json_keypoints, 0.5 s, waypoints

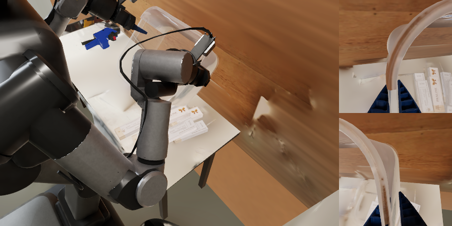R 455 -145 314, 74 26 -62, 19 -97 -18, 12. L 454 186 310, 72 -23 -66, -16 -97 18, 9. Camera 28 -535 806, 39 50 -77, 79 -61 0
{"right": {"points": [366.1, -176.2, 389.0, 451.9, -129.9, 317.2, 457.9, -160.9, 311.5]}, "left": {"points": [368.6, 213.8, 389.3, 452.1, 171.3, 312.8, 456.7, 199.9, 307.7]}}

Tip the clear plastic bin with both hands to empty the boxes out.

{"right": {"points": [406.2, -89.2, 373.0, 445.0, -50.3, 265.8, 447.0, -69.7, 261.4]}, "left": {"points": [406.5, 293.8, 374.2, 446.7, 255.7, 267.3, 448.3, 275.1, 262.8]}}
